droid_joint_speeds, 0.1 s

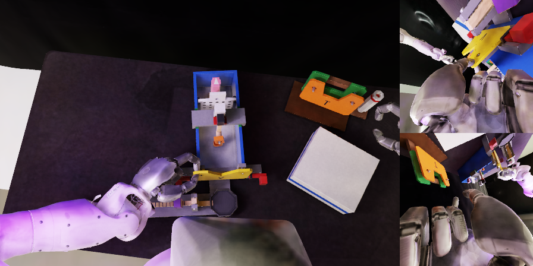R joints 89 -91 2 100 -84 5 18, 462 -332 279, 28 55 -79, -96 12 -26, 20, tips -55 -80 195, -48 -104 194, -28 -77 100, -9 -79 93, 10 -87 83. L joints 75 -64 -28 121 -70 -46 -3, 342 65 154, 14 -85 -51, 99 16 0, 5, tips -43 89 191, -44 101 190, -23 75 103, -3 77 97, 16 85 87. Camera 180 48 1045, 29 2 -96, 8 -100 0

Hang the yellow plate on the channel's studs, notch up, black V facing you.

[0.00, 0.00, 0.00, 0.00, 0.00, 0.00, 0.00, 0.77, 0.000, 0.000, 0.000, 0.000, 0.000, 0.000, 0.000, 0.000, 0.000, 0.000, 0.000, 0.000, 0.000, 0.000, 0.000, -0.06, 0.05, 0.04, -0.01, -0.07, -0.11, -0.13, 1.00, 0.000, 0.000, 0.000, 0.000, 0.000, 0.000, 0.000, 0.000, 0.000, 0.000, 0.000, 0.000, 0.000, 0.000, 0.000]
